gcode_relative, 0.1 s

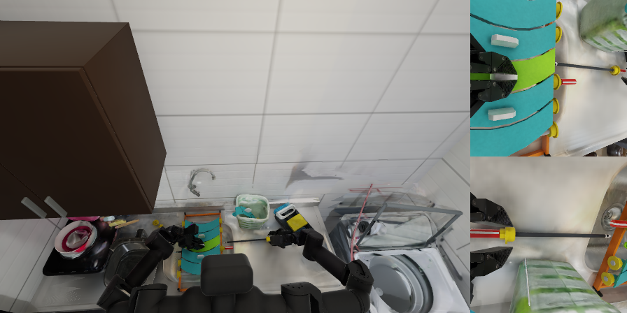R 440 -274 64, 35 42 -84, 90 8 42, 32. L 388 144 83, 4 -59 -81, -100 -8 1, 8. Camera -107 -14 1352, 70 -3 -72, -1 -100 3

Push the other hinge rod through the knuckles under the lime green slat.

T1 G91 G1 X2.3 Y-9.2 Z-3.2 A0.1 B-0.3 C0.2 S33.6
T2 G91 G1 X0.0 Y0.0 Z0.0 A0.0 B0.0 C0.0 S0.0
